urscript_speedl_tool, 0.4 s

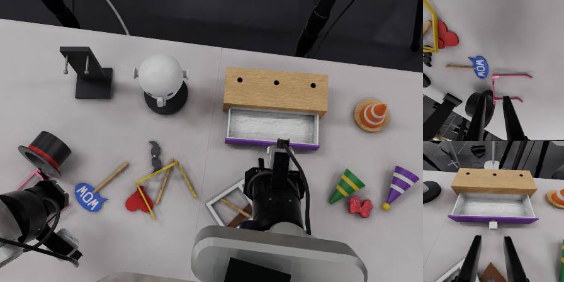R 127 877 164, 6 65 76, 100 1 -8, 35. L -318 837 82, 1 97 24, -73 17 -67, 27. Camera 934, 0 97 24, 100 0 0

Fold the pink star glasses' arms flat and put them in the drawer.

speedl(in_tool([0.000, 0.000, 0.000, 0.00, 0.00, 0.00]), a=5) # right
rq_move(151) # right
speedl(in_tool([0.006, -0.004, 0.084, -0.02, -0.01, -0.01]), a=5) # left
rq_move(179) # left
